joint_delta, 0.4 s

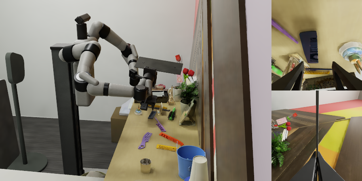R joints -14 64 -8 -98 -16 -76 4, 428 -197 396, 22 95 22, 8 -24 97, 2. L joints -52 16 -88 -94 -39 68 -81, 392 46 61, 5 33 -94, -97 22 3, 49. Camera 497 -1751 841, -10 93 -34, 99 11 0

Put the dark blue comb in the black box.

R500500500500500500500498 L500466501536498520504502
